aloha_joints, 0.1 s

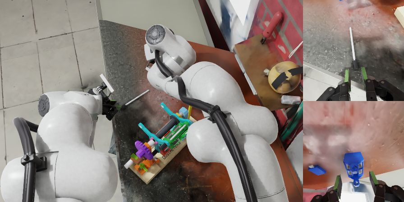R joints 1 60 1 -64 -36 137 -101, 839 -271 57, 31 -39 -87, 78 62 0, 61. L joints -12 40 3 -102 -78 143 122, 690 28 51, 28 -63 -73, -91 -41 1, 26. Camera 2 62 1208, 50 -13 -86, -25 -97 0
[-0.206, 0.707, 0.044, -1.776, -1.355, 2.488, 2.129, 0.30, 0.025, 1.050, 0.009, -1.123, -0.631, 2.391, -1.768, 0.70]

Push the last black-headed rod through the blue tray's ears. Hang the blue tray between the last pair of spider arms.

[-0.206, 0.707, 0.044, -1.776, -1.355, 2.488, 2.129, 0.30, 0.020, 1.048, 0.013, -1.122, -0.628, 2.392, -1.772, 0.70]
